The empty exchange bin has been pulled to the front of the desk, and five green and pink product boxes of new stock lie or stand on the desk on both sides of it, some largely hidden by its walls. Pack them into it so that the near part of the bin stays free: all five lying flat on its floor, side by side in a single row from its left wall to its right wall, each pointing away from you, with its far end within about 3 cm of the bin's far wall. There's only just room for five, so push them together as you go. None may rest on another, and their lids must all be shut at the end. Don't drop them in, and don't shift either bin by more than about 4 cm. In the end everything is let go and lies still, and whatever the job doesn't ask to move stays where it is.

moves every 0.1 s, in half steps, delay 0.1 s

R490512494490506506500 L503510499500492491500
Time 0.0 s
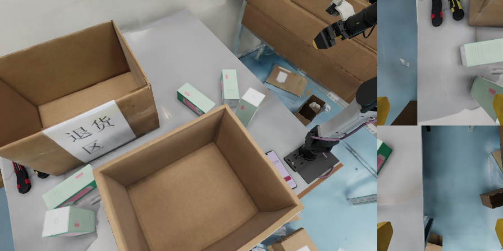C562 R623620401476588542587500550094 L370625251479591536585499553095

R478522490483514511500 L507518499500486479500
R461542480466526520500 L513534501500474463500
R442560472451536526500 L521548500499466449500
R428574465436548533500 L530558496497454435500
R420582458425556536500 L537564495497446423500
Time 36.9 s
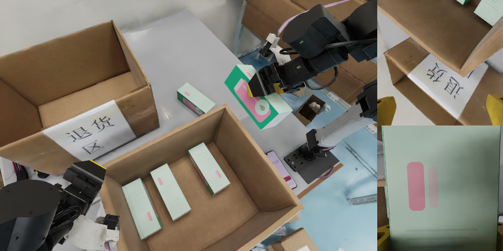C562 R545605328447584509579545542067 L448604270508576565451560436082

R424476364492498518490 L443498482505490487500
R420492373494502515490 L458496486507494488500
R410522395498508508490 L482498495505500491500
R396540410502510505490 L498496503507502492500
R390570434506510501490 L511496509506506494500
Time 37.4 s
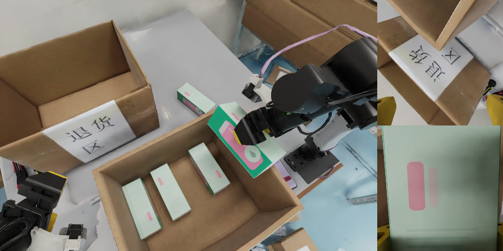C562 R531609299448586502576544548067 L435604265505575565461562432082

R389586449510510499490 L510496510505504496500
R392594468512510500490 L509494512507504495500
R397604479514508499490 L508494511507502495500
R407600490513506501490 L508494511506502497500
R415594496513506501490 L505492507506502497500
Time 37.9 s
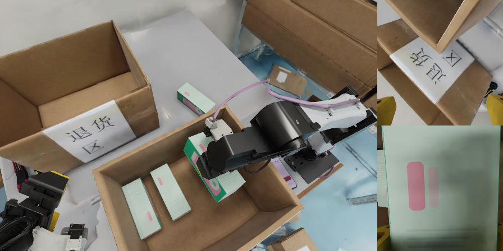C562 R514634291462592511583529548067 L436605266507575566461563433082

R426576502511504504490 L503494504
R434564504510504506490
R445544508510502508490
R453532510510502508490
R465512510507502508490
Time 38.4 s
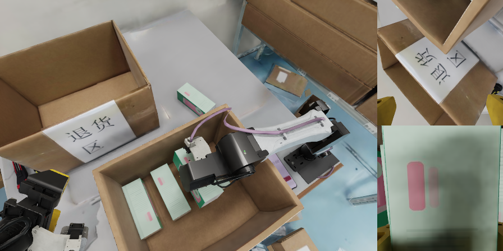C562 R504653289468593517585521548067 L436604266509573568461565435082

R475498509506500510490
R480484507505500512490
R483480506505500512490
R484478507506500510490
R486480508506500510490
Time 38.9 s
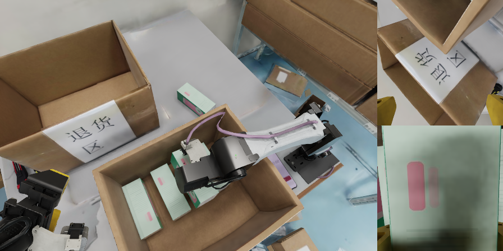C562 R502656290468593518586520547067 L436604266509573568461565435083

R487480507504498509490
R487480502502498508490
R493482501501498507490
R496484500
R498490499
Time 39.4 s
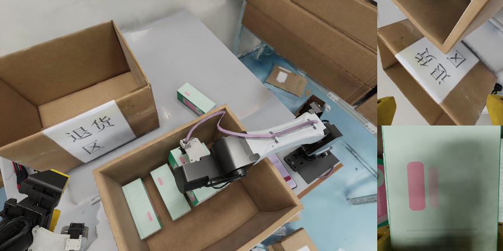C562 R501655291465592520585522548067 L436604266509573568461565435083

R500492500
R503492499
R503492499
R502492501
R502492501
R503494499
R503494499
R502496501
hold
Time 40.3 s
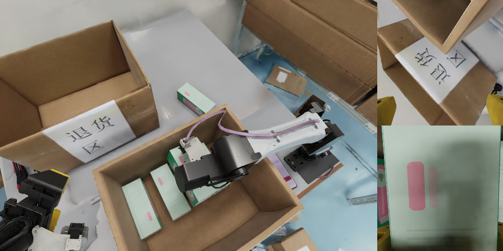C562 R500654291464591519584523549067 L436604266509573568461565435083

R501506498
R501506498
R501506498
R501506498
R500506500
R501524498503500490490
R501542498507502483490
R501564498511502476490
R501590498515502469490
R511592504517502466490
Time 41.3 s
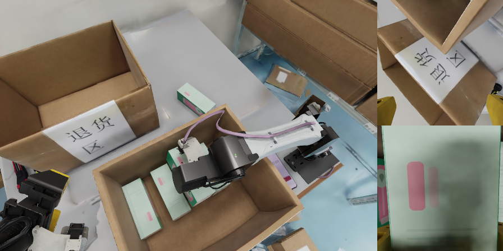C562 R499655290466592521585520549067 L436604266509573568461565435083

R518580508517502469490
R528554516513502477490
R533534518511502483490
R542526523510502487490
R544506524506502494490
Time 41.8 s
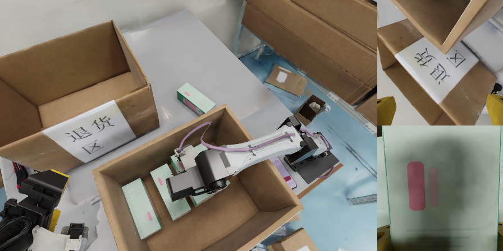C562 R502669292481594527587504549067 L436604266509573568461565435083

R548488529
R559490533505500498490
R560500536506500497490
R558504539507502495490
R549506536506502494490
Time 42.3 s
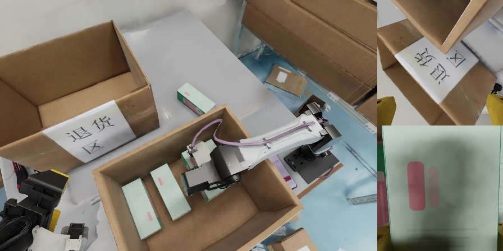C562 R513669296480594527587504550067 L436604266509573567461565435083

R543506533507502492490
R529504525507500492490
R530506521509500489490
R514506512509500489490
R500504504509500489490
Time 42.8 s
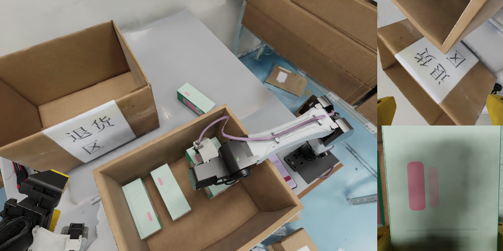C562 R514669297478594526587507549067 L436604266509573567461565435083

R481502494509500489490
R461504483508500490490
R455516477506500490490
R463522480507500488490
R476522482508500486490
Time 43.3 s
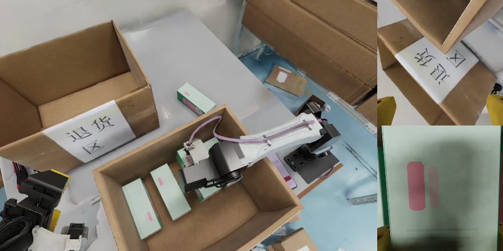C562 R505665294475593526587510549067 L436604266509573567461565435083

R482522483508500486490
R491522483507500488490
R493524484506500490490
R485524478499502497490
R470524472494502506490
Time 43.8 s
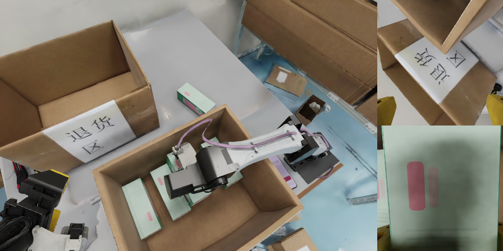C562 R498664291474593525586511549067 L436604266509573567461565435083

R454526463489502517490
R437526453484502525490
R432528449483500527490
R437524449483500527490
R454520456485500519490
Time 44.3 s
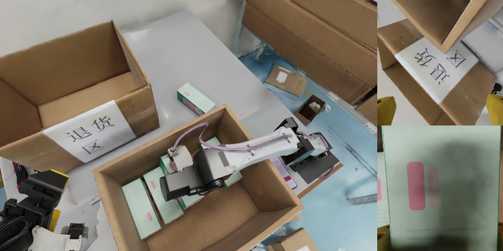C562 R491665288466591522585520548067 L436604266509573567461565435083

R468516464488500514490
R489512475494498503490
R506516485498498495490
R527520497504498484490
R550526509509498475490
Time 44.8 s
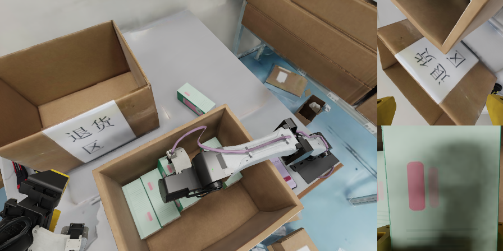C562 R490667288465591521585522547067 L436604266509573567461565435083

R555534512511498472490
R552540513512498475490
R537538507507498483490
R524534502504498493490
R506518497
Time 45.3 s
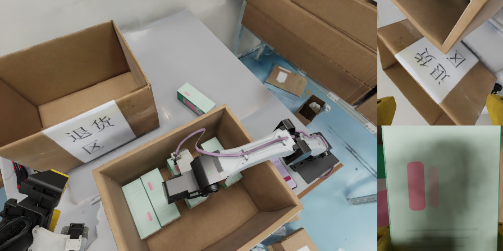C562 R498675290478594526587508548067 L436604266509573567461565435083

R498504492498498508490
R491494491498498508490
R498494492
R499494493
R503494495
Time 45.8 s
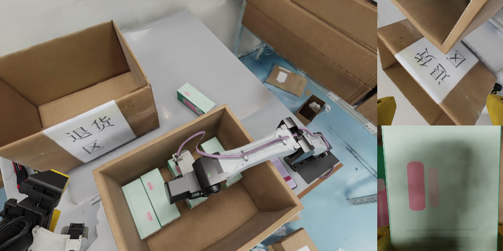C562 R497678290475594525587510548067 L436604266509573567461565435083

R506496494
R507496495
R507496495
R506496497
R506496497
R505496498
R504496500
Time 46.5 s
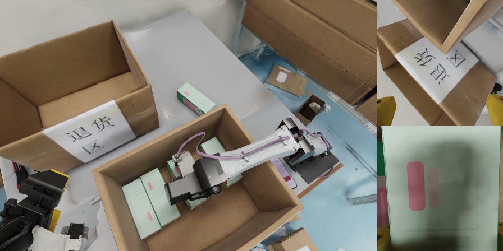C562 R497678289475594525587510549067 L436604266509573567461565435083

R502496501
R501496503
hold
hold
hold
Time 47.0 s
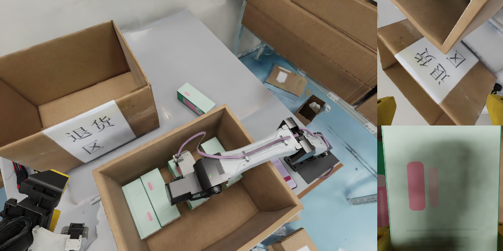C562 R498677289475594525587510549067 L436604266509573567461565435083

hold
hold
R499502502500502500514
R499502502500502500510
R499502502500502500509
R500506500
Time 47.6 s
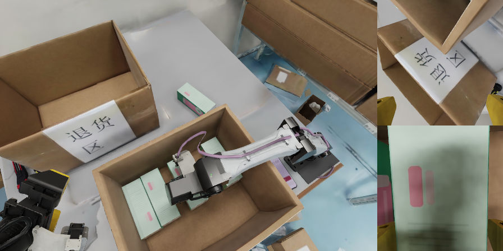C562 R497676289474593525587511549077 L436604266509573567461565435083

R500514500
R500514500
R505504503498500499500
R510494503
R511478504499500502500
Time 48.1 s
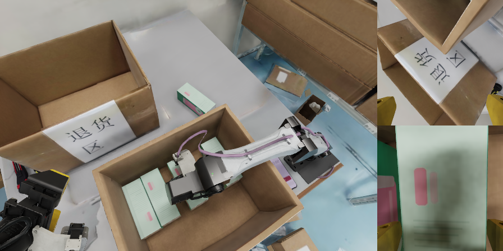C562 R497675289473593525587512549077 L436604266509573567461565435083

R509458500496500507500
R504444500496500511500
R503442499496500511500
R509432500500496512500
R515416502505494512500
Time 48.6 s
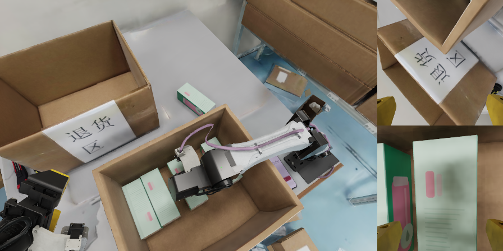C562 R497666290468592523586518548077 L436604266509573567461565435083

R528380511512490516500
R539350517517484519500
R548334538520480518500
R551332556522478514500
R552346579522478510500
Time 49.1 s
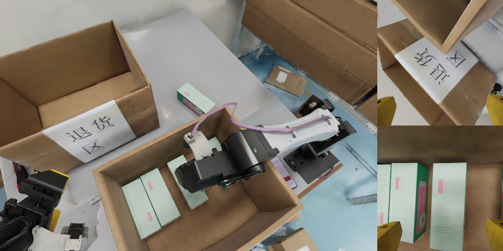C562 R502640292454585525579526555077 L436604266509573567461565435083

R553362594522478505500
R551390618523478499500
R549406626523478497500
R539446632517478489500
R527476632511476483500
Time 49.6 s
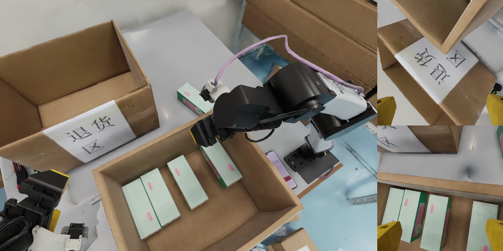C562 R511612314445578530572527564077 L436604266509573567461565435083

R512524635502476476500
R499556634496476470500
R491592623488476468500
R482616611483476468500
R474646596480476466500
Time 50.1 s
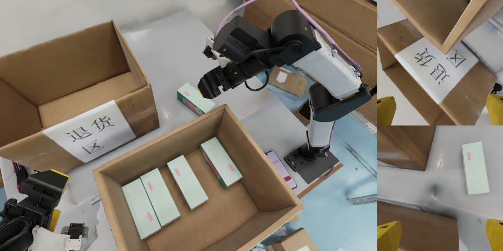C562 R517615347456585530574515566077 L436604266509573567461565435083

R468648587478478469500
R467646576480478475500
R470644570480480478500
R478630556482482483500
R477612549485484490500
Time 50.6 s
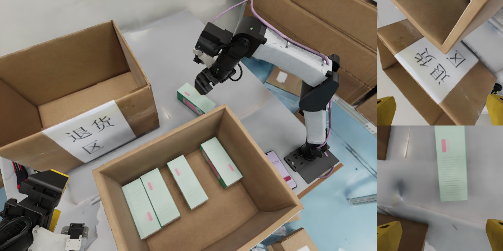C562 R518640366475595519573505568077 L436604266509573567461565435083

R480594537486486492500
R480582528488488493500
R481564514490490497500
R485550503489492499500
R486538497491494500500
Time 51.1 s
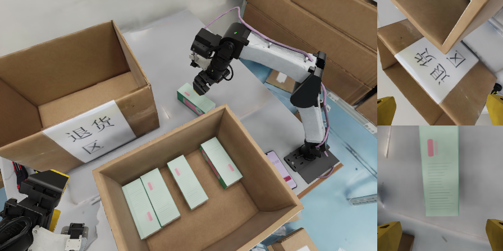C562 R517651374480597515570504571077 L436604266509573567461565435083

R486532497491496500500
R486532497491496500500
R489532496491496500500
R490530497494496499500
R494522499
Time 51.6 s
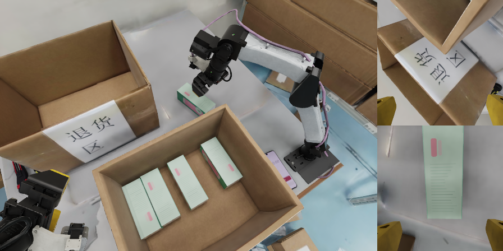C562 R516653373479597513569506572077 L436604266509573567461565435083

R496512500
R498504499
hold
hold
hold
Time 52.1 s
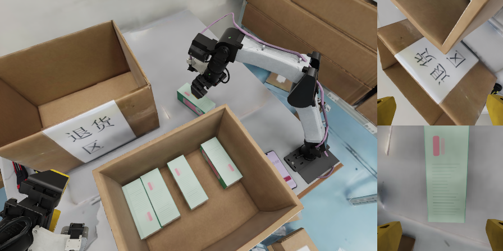C562 R515656373479597511568506573077 L436604266509573567461565435083

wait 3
R502496501
R502496501
R502496501
R502496501
R500496500
R500496500
R502496501
R500496500
hold
R500514500497502496517
R500534500496502491517
R502566501491502483510
R502596501488500477500
R503614499485500473500
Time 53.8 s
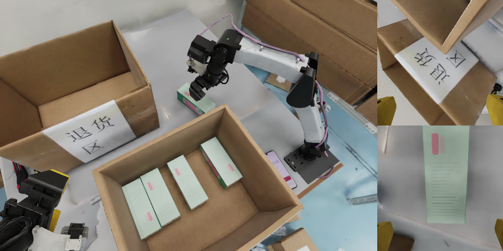C562 R515660373482598509569506573094 L436604266509573567461565435083

R504614497485502473500
R505598498488502477500
R505586498490502481500
R503564499492500486500
R501550498494500490500
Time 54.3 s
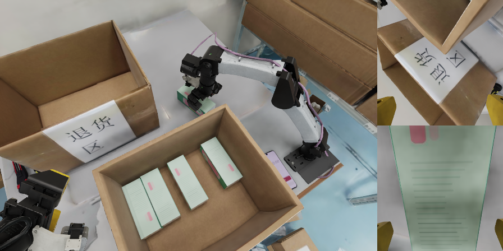C562 R516678373496600502569501572094 L436604266509573567461565435083

R500536500495502493500
R498524499
R497518501
R497514501
R497514501
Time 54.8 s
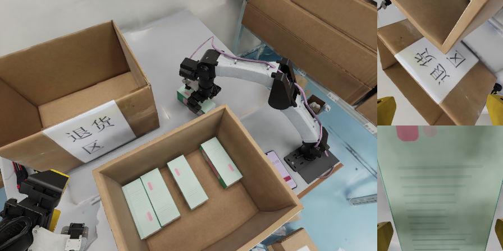C562 R516681373499600501569500572094 L436604266509573567461565435083

R497516501
R500514500
R503510499
R504502497
hold
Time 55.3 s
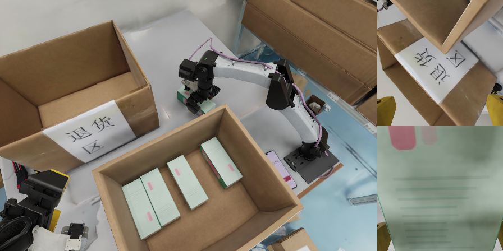C562 R515683374500600501569500572094 L436604266509573567461565435083

R502500497
hold
R501498498500500500460
R501498498500500500460
R501500498500500500460
R501500498500500500460
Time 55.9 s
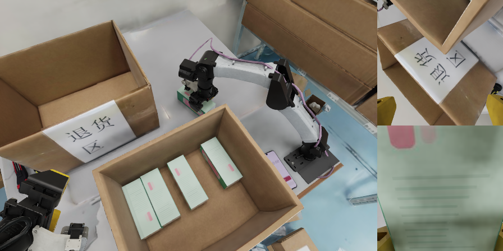C562 R515683373500600500570500572064 L436604266509573567461565435083

R501500498500500500460
R501500498500500500460
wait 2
R499476497503500504490
R497452496504500509490
R493412487509500517490
R490372481511500525490
R484322471518500537490
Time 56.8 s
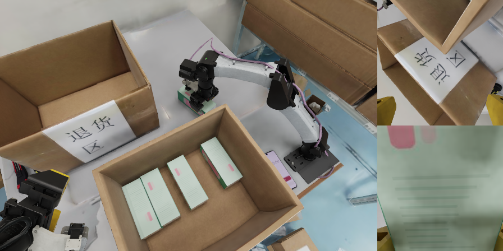C562 R516682373500600500570500571063 L436604266509573567461565435083

R473288458522500547490
R471272445524500552490
R473276442523502554490
R480282441523502557490
R487284440525504558490
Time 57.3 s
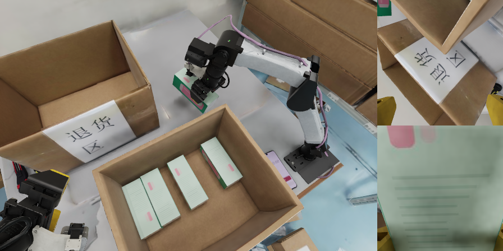C562 R513650363478597509569509572063 L436604266509573567461565435083

R493284434526504560490
R493280430527504563490
R501286420526504565490
R507292413526504565490
R517322400520506559490
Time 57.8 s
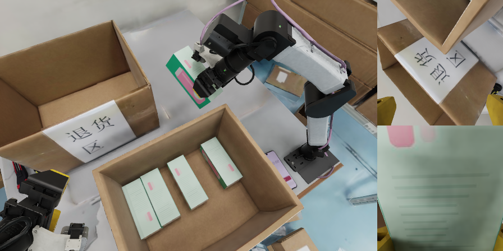C562 R512618346452586518563520575063 L436604266509573567461565435083

R519344392514508553490
R522390377506510542490
R521422368501510535490
R518474364496512520490
R516496365491514516490
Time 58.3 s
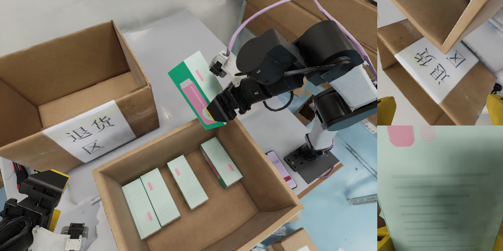C562 R516603316439577518556526579063 L436604266509573567461565435083

R511518373487518511490
R508528379485522510490
R498548396481524505490
R488570406478526499490
R473596442472528489490
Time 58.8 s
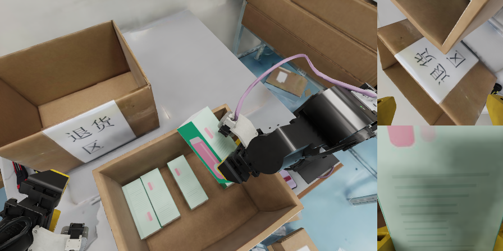C562 R523619285450585513561525575063 L436604266509573567461565435083

R464608462466528483490
R462610490459528479490
R459606512457526478490
R462590520459522484490
R465574517461518488490
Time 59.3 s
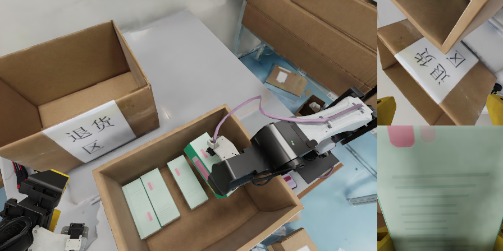C562 R523644285474596505579519559063 L436604266509573567461565435083

R471552507467512493490
R474536502473506499490
R473514494481502505490
R474500493488500509490
R473488492493498512490
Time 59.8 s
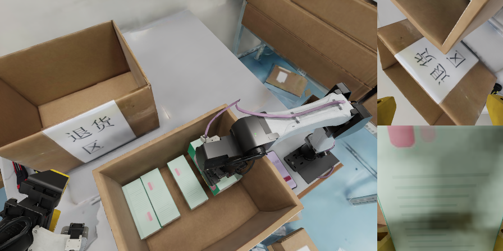C562 R523657289486599491586517548063 L436604266509573567461565435083

R476486494498498512490
R477488496500498512490
R479488497500498512490
R480488498500498512490
R484490500500500509490
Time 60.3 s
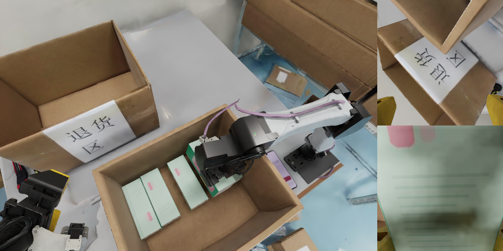C562 R521656288484598488586520548063 L436604266509573567461565435083

R488490500501500507490
R494492503
R496492503
R498492503
R499492502
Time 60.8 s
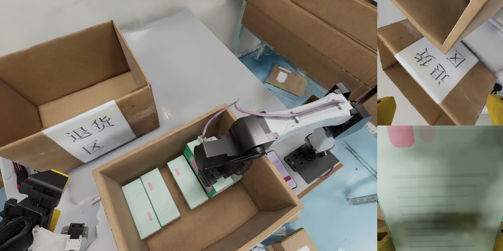C562 R520656288481598488585522548063 L436604266509573567461565435083

R499492502
R500492500
R500494500
R500496500
R500496500
R500496500
R500496500
hold
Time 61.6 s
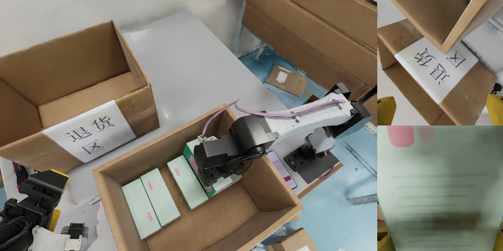C562 R519656288480597489585523548063 L436604266509573567461565435083

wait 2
R503516499
R503532499
R511542504
R520546509
R523532513502500497490
R520518513504500497490
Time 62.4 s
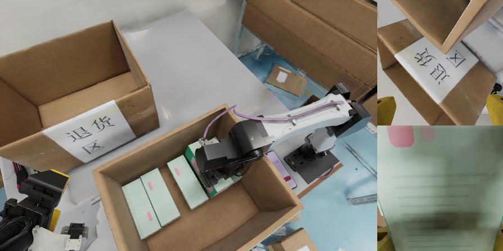C562 R521661289482598489585521548064 L436604266509573567461565435083

R511520509507500488490
R504528505512500479490
R496536500517500470490
R491548495519500465490
R493552492517500466490
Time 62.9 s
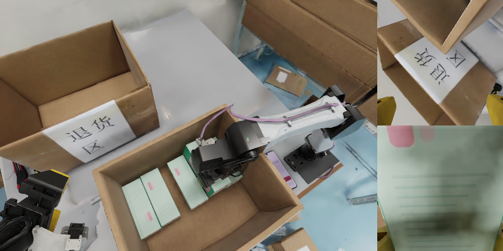C562 R517662289485599493586516549064 L436604266509573567461565435083

R498546487516500468490
R493546480513502473490
R488548477508502477490
R481550476505502482490
R478550474502502488490
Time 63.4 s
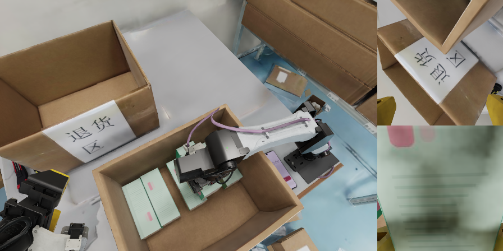C562 R511661286491600497586509550065 L436604266509573567461565435083

R478552474500504491490
R481552473499504493490
R488554477500504491490
R494554483500502491490
R508556490502502488490
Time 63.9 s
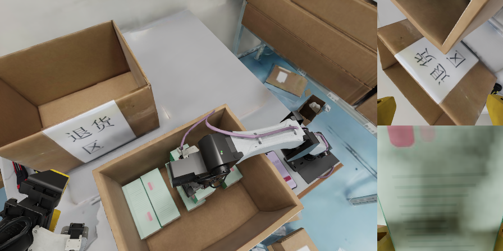C562 R507661283489599496586511550065 L436604266509573567461565435083

R518556496503502486490
R534558505505502482490
R551560515506502476490
R556566519507502474490
R563572523510502469490
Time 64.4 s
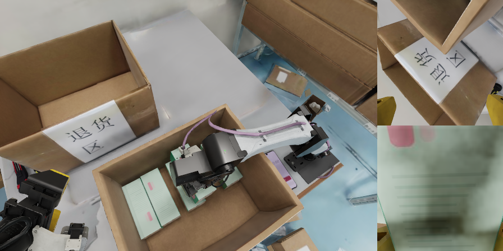C562 R507661284486599495586515550065 L436604266509573567461565435083

R554590518510502469490
R543606513510502469490
R538612510510502469490
R536620509511502467490
R536618509512502466490
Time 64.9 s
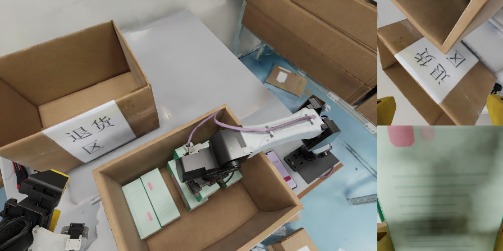C562 R510661285484599494586517549065 L436604266509573567461565435083

R538618510513500464490
R538618510514500462490
R538618510514500462490
R538618510514500462490
R538618510514500462490
R538618510514500462490
R538618510514500462490
R530598508512500470490
R524578506509500475490
R519558504506500481490
R511538501504500489490
R508522502502500492490
R504508500502500497490
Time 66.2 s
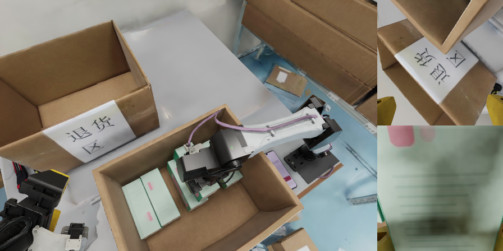C562 R510661285484598493586518549065 L436604266509573567461565435083

R504496500
R503482499502500497490
R506480501501500494490
R514494503504500489490
R539522512507500474490
